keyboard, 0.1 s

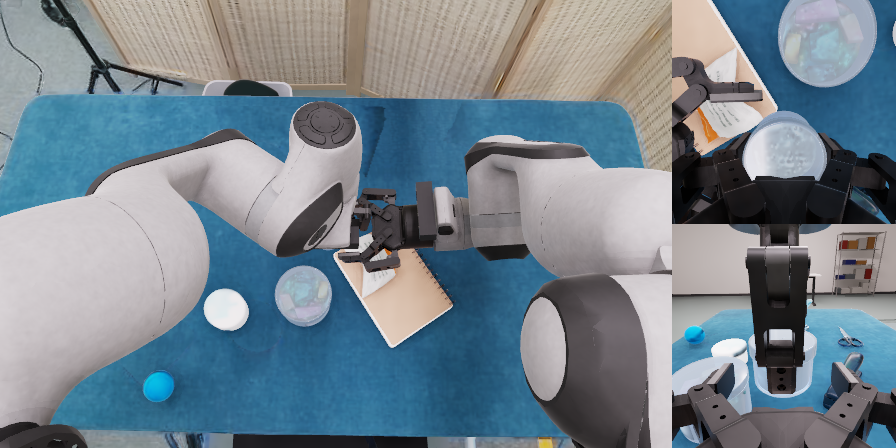R 14 767 289, -99 16 -1, -1 1 100, 85. L -10 764 288, 0 100 0, -100 0 0, 57. Camera 884, 0 93 37, 100 -1 0

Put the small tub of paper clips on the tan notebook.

R> a3 x1 L> x40
